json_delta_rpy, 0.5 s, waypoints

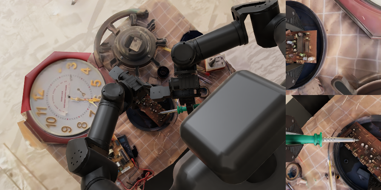R 109 -122 108, -36 -2 -93, 70 -67 -25, 21. L 276 -11 21, -26 -1 -97, 4 -100 0, 72. Camera 156 106 1185, 12 -11 -99, -69 -72 0

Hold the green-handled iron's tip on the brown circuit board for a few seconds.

{"right": {"position": {"x": 0.8, "y": -0.7, "z": -1.5}, "rotation": {"roll": -0.1, "pitch": -0.2, "yaw": 0.0}, "grip": 0.00}, "left": {"position": {"x": -0.1, "y": 0.0, "z": 0.0}, "grip": 0.42}}
